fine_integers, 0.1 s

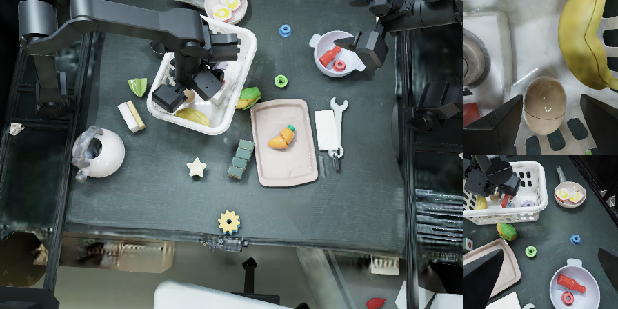R 100 -197 278, 25 66 -71, 94 -35 1, 86. L 35 136 48, -17 12 -98, -80 56 21, 51. Camera -294 13 896, 20 1 -98, 3 -100 0
10006,-19726,27812,-20992,-14655,-8755,8580,3502,13639,4820,14043,-26842,-2800,5143

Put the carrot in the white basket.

10005,-19730,27793,-21008,-14665,-8734,8580,3520,13675,4831,14053,-26835,-2801,5296
